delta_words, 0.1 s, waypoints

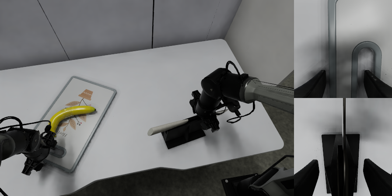R 191 603 265, 8 100 2, 33 -1 -94, 59. L -363 685 157, -17 98 6, 35 0 94, 53. Camera 700, 0 87 50, 100 0 0

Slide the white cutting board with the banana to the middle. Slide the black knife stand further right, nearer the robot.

R right 0 tipnear 1 open 1 L right 3 down 3 near 6 tipnear 1 tipright 1 close 1
